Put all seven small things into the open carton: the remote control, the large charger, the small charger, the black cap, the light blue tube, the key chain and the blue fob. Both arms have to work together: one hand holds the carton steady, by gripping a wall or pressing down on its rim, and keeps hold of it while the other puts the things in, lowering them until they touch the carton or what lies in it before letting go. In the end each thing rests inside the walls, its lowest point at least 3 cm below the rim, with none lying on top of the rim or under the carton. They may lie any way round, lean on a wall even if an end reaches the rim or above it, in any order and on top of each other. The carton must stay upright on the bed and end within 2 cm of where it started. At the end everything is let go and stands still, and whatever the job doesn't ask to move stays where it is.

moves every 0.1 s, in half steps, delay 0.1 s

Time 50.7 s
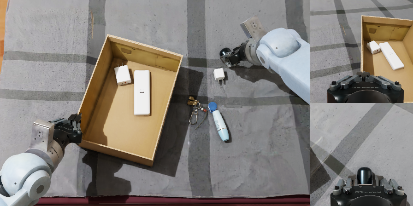C571 R548804395475589537583501556041e599683301 L447783342523571567596497471003e372709226

R502502498500498498488
R502502498500498498488
R502502498500500498488
R501486496
R501470492
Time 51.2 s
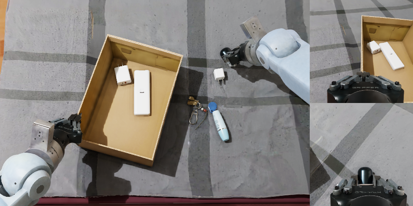C571 R548804395475590537583500556036e599681301 L447783342523571567596497471003e372709226

R493432493
R485404492
R475414496
R475442496503498504490
R487478494e496472501
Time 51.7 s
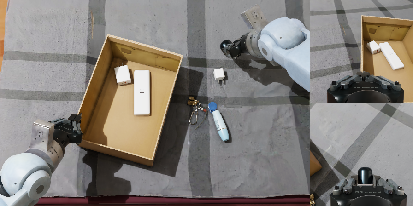C571 R546788393475590537583500556036e603672299 L447783342523571567596497471003e372709226

R498492498e492480503
hold
hold
hold
R498496502
hold
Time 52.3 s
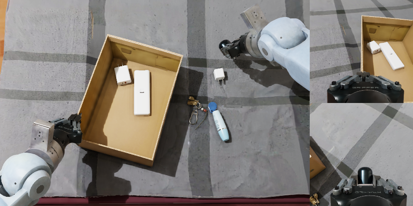C571 R545786392475589537583500556036e602668298 L447783342523571567596497471003e372709226

hold
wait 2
R491486497
R483472494
R453448483
R429430472e486444498
